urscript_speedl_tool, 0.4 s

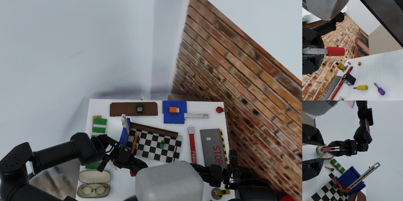R 158 1017 124, -97 15 17, 23 67 70, 27. L 7 1061 117, 83 31 -45, 17 63 76, 12. Camera 1248, 2 91 41, 100 -2 0

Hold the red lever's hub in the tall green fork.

speedl(in_tool([-0.004, -0.010, 0.027, 0.03, 0.04, 0.02]), a=5) # right
rq_move(184) # right
speedl(in_tool([-0.019, -0.004, -0.016, 0.10, -0.04, -0.06]), a=5) # left
rq_move(255) # left
